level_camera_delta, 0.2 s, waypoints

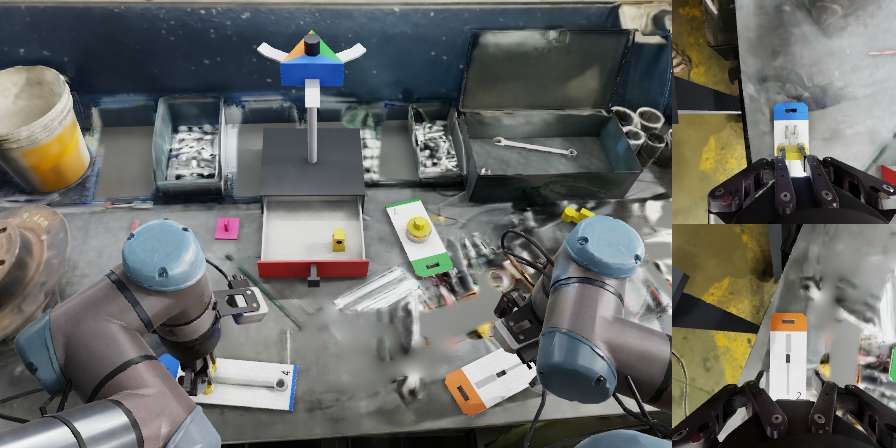R 306 805 343, -1 100 0, -45 0 90, 74. L -163 789 315, 0 100 0, 6 0 100, 25. Camera 847, 3 81 59, 100 -3 0

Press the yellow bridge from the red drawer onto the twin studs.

R500500500500501500501 L500506500500500500475
